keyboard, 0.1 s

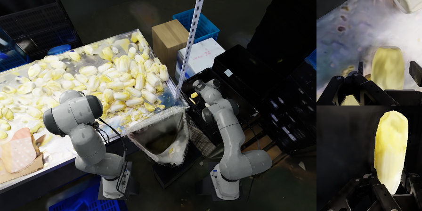R 364 1417 951, -23 91 34, -49 -41 77, 39. L -541 1210 502, 0 100 -1, -100 0 6, 75. Camera 1228, -2 87 50, 100 3 0

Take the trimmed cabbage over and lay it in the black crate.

R> x32 L> x5
